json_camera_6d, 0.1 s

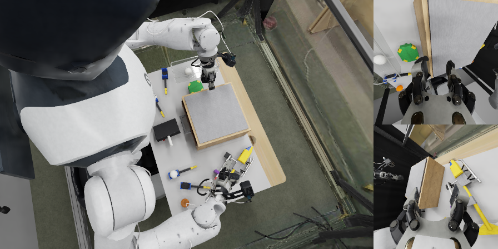R 194 184 887, 50 -66 57, 38 75 54, 81. L 107 -187 969, 15 60 78, 28 74 -62, 43. Camera 1072, 0 -27 -96
{"right": {"position": [0.194, 0.184, 0.887], "rotation": [0.780, 0.051, -0.624, 0.381, 0.752, 0.537], "gripper": 0.081}, "left": {"position": [0.107, -0.187, 0.969], "rotation": [0.949, -0.308, 0.062, 0.279, 0.735, -0.618], "gripper": 0.043}}

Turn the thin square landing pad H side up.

{"right": {"position": [0.176, 0.181, 0.894], "rotation": [0.810, 0.116, -0.575, 0.333, 0.716, 0.613], "gripper": 0.072}, "left": {"position": [0.100, -0.180, 0.970], "rotation": [0.950, -0.300, 0.083, 0.285, 0.732, -0.619], "gripper": 0.040}}
